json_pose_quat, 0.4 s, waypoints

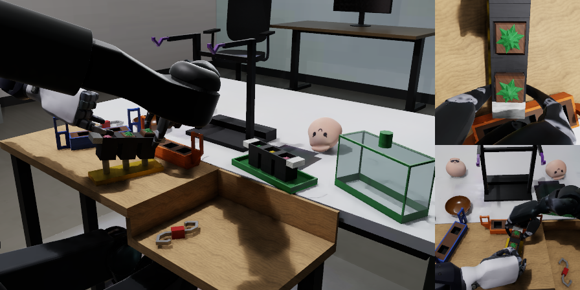R 437 -7 68, -28 16 -95, 26 96 8, 35, tips -3 92 169, -5 145 185, -15 93 120, -33 96 122, -55 97 119. L 335 16 126, 84 -19 -50, -27 -96 -10, 59, tips -2 98 161, -2 180 165, 8 104 106, 27 105 107, 46 109 110. Camera -155 -801 418, 67 66 -34, 70 -72 -1
{"right": {"position": [0.437, -0.007, 0.068], "rotation": [0.148, -0.123, -0.979, -0.061], "gripper": 0.035, "thumb": [-0.003, 0.092, 0.169], "index": [-0.005, 0.145, 0.185], "middle": [-0.015, 0.093, 0.120], "ring": [-0.033, 0.096, 0.122], "little": [-0.055, 0.097, 0.119]}, "left": {"position": [0.335, 0.016, 0.126], "rotation": [0.026, 0.854, -0.146, 0.498], "gripper": 0.059, "thumb": [-0.002, 0.098, 0.161], "index": [-0.002, 0.180, 0.165], "middle": [0.008, 0.104, 0.106], "ring": [0.027, 0.105, 0.107], "little": [0.046, 0.109, 0.110]}}

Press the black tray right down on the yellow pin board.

{"right": {"position": [0.436, -0.008, 0.066], "rotation": [0.148, -0.122, -0.979, -0.061], "gripper": 0.000, "index": [-0.004, 0.145, 0.185]}, "left": {"position": [0.341, 0.020, 0.091], "rotation": [0.025, 0.854, -0.146, 0.499], "gripper": 0.056}}
